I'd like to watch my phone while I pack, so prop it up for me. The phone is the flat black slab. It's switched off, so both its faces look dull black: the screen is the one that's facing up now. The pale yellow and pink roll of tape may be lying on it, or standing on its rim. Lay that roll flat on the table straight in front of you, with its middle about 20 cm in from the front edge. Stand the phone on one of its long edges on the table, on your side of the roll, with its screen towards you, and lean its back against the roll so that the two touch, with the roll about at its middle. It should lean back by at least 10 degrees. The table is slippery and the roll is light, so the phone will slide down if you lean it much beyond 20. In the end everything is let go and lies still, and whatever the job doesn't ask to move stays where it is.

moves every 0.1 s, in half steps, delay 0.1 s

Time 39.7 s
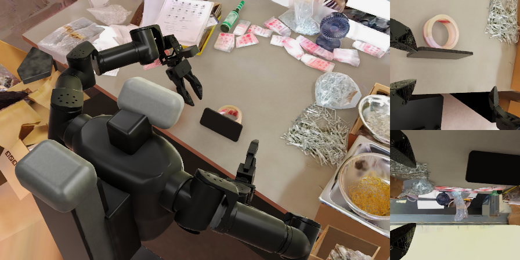C551 R557845515535509593501400509091e569798396 L505847567547576455442488419045e409782542

hold
hold
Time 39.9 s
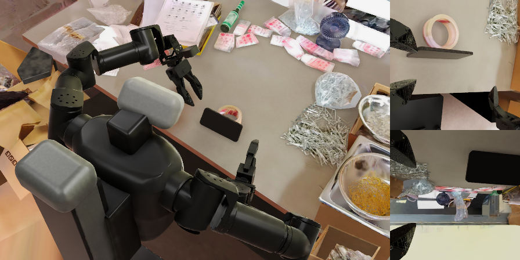C551 R557845515535509593501400509091e569798396 L505847567547576455442488419045e409782542

hold
hold
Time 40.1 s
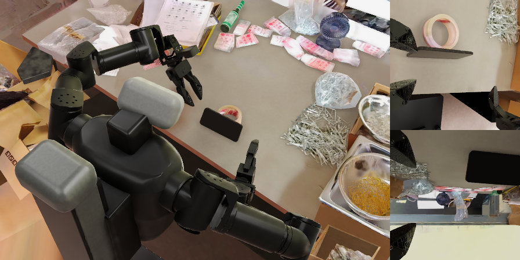C551 R557845515535509593501400509091e569798396 L505847567547576455442488419045e409782542

hold
hold
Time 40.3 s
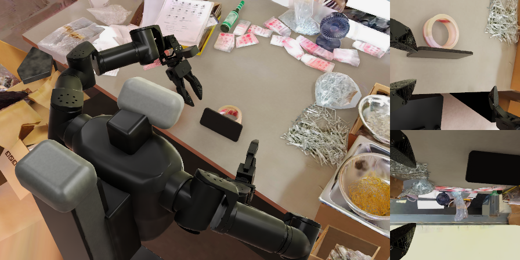C551 R557845515535509593501400509091e569798396 L505847567547576455442488419045e409782542

hold
hold
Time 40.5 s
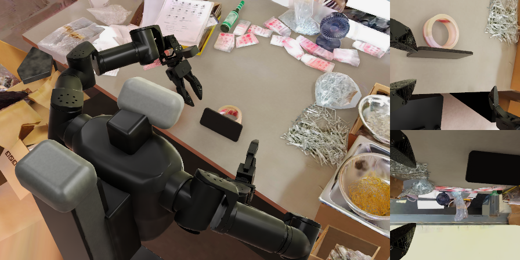C551 R557845515535509593501400509091e569798396 L505847567547576455442488419045e409782542

done
